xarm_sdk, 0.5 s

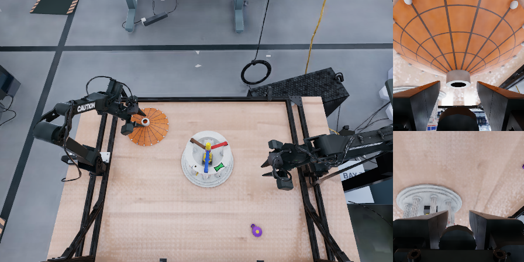R -35 -236 151, -10 60 -79, -100 -6 8, 30. L 223 279 64, -1 -65 -76, 100 -2 1, 52. Camera -265 1 1040, 41 3 -91, 1 -100 -2
right.set_servo_cartesian([-35.2, -236.3, 151.5, 174.3, 37.1, -90.2])
right.set_gripper_position(320)
left.set_servo_cartesian([222.5, 278.8, 64.2, 179.4, 40.7, 88.5])
left.set_gripper_position(548)

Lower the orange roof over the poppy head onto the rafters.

right.set_servo_cartesian([-35.2, -236.4, 151.5, 174.3, 37.1, -90.2])
right.set_gripper_position(325)
left.set_servo_cartesian([222.1, 272.2, 55.4, 179.8, 40.8, 88.9])
left.set_gripper_position(561)
